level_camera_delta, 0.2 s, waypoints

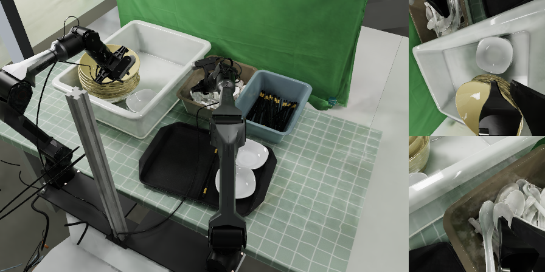R 0 908 1100, -31 77 56, 89 1 46, 17. L -272 790 1024, 32 88 35, -60 47 -65, 27. Camera 1009, 0 73 69, 100 0 0

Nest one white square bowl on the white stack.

R496502500501501500505 L506500494501499499501
